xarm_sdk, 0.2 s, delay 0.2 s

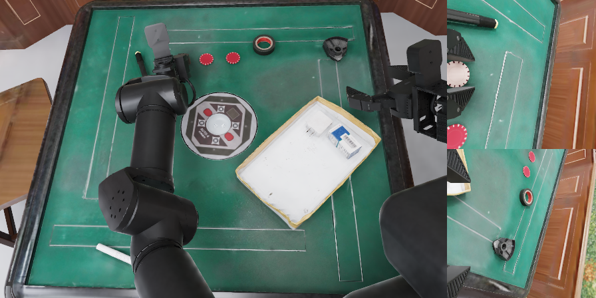R 477 -231 118, 80 13 -59, 16 -99 0, 108. L 768 168 22, 74 -6 -67, -8 -100 0, 38. Camera 75 197 848, 43 -9 -90, -31 -95 -6
right.set_servo_cartesian([477.2, -230.8, 118.1, 180.0, -53.7, 9.2])
right.set_gripper_position(850)
left.set_servo_cartesian([768.4, 168.1, 21.8, 179.8, -47.6, -4.5])
left.set_gripper_position(296)

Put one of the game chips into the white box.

left.set_servo_cartesian([769.2, 169.2, 45.8, 179.6, -47.9, -4.3])
left.set_gripper_position(0)
